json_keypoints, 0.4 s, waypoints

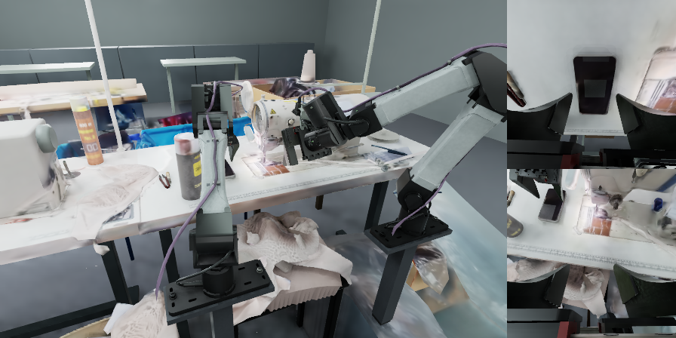R 275 -69 125, 86 12 -49, 15 -99 2, 86. L 514 117 45, 31 0 -95, 0 -100 1, 86. Camera -394 322 480, 83 -31 -46, -35 -94 0
{"right": {"points": [171.6, -83.5, 183.3, 267.5, -16.5, 123.9, 283.3, -121.4, 125.8]}, "left": {"points": [476.9, 117.3, 159.4, 514.1, 63.9, 45.6, 513.7, 169.6, 44.9]}}

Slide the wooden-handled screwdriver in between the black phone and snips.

{"right": {"points": [171.6, -83.5, 183.4, 267.3, -16.0, 123.9, 283.3, -121.8, 125.8]}, "left": {"points": [473.4, 116.6, 177.5, 513.7, 63.2, 64.5, 513.4, 170.2, 64.4]}}
